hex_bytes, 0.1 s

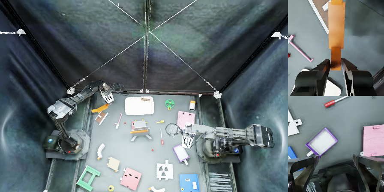R 280 1084 231, 1 100 -1, 29 1 96, 65. L -235 1170 517, 12 98 -15, -51 19 84, 18. Camera 1254, 2 90 44, 100 -2 0

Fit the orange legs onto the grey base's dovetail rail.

80080080080080080000082579880D869802707FFF
